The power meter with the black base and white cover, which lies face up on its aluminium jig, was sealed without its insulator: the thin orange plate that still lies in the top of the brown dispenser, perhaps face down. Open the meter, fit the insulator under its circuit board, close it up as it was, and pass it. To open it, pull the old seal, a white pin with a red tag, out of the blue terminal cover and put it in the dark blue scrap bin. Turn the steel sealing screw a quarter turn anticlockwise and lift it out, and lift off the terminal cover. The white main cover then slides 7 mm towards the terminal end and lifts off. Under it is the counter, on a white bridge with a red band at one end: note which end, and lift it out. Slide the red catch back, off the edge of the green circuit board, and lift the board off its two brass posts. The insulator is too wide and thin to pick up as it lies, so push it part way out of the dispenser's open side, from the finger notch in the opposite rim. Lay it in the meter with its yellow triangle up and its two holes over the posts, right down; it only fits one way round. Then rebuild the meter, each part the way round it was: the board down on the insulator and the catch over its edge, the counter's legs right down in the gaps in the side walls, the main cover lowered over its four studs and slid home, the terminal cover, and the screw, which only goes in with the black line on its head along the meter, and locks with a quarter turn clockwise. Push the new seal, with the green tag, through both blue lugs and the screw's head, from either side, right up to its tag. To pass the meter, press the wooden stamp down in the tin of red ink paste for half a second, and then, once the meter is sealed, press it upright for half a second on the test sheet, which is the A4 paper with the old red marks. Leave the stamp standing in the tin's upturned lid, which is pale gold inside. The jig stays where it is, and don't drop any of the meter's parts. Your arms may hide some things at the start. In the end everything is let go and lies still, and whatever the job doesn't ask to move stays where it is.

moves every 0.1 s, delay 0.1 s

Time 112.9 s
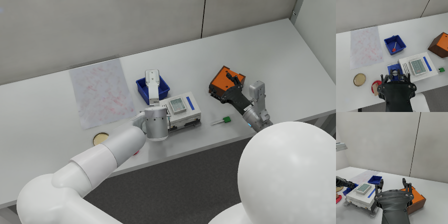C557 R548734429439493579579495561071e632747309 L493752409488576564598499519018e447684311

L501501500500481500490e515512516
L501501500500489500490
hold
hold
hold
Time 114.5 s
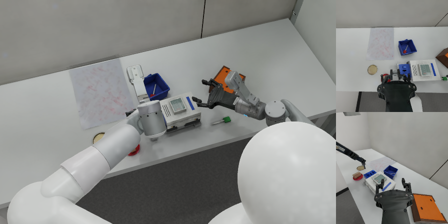C557 R528739421416524548545484588066e636738330 L478741401478576561594500535018e441681302

R482504495498490492500 L467498483
R483503496498491492500 L467498483
R479504494498488491494 L480498491
R475505492497486489494 L492498498
R473505493497486488494 L500497501
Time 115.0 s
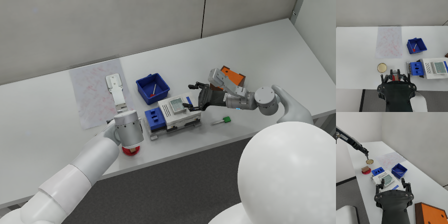C557 R518743417413541528523483596061e631732342 L467741395477576561594500535018e436681291

R472503492497486489500 L500497500
R473504492497485489500 L500497500
R472505492496485489500 L499497501
R472505493497486488500 L499498501
R472505493497486488500
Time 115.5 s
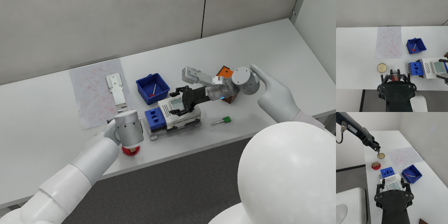C557 R505747412419559502494489599058e619721357 L467741395477575562594500535018e436681291

R483501497498492493500
R485501498499493495500
R485505495498491493500
R482504493498490493500
R489500498499495496500
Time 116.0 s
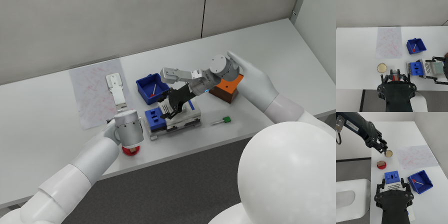C557 R497749409429569486476495597058e605711364 L467741395477575562594500535018e436680291

R493502499499496497500
R493504498499495496500e486482506
R491504497500495496500e485480506
R494503500500496496500
R494503498499496497500
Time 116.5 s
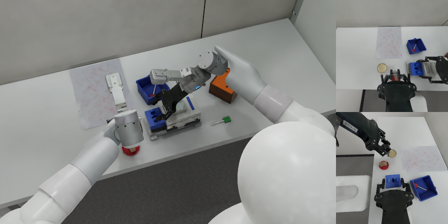C557 R493751408434572480469498595058e597704366 L467741395477575562594500535018e436680291

R493502498499496497500
R493502498500497497500
R495501499 Le500495501
Re497493502 Le500495501
Re499494502
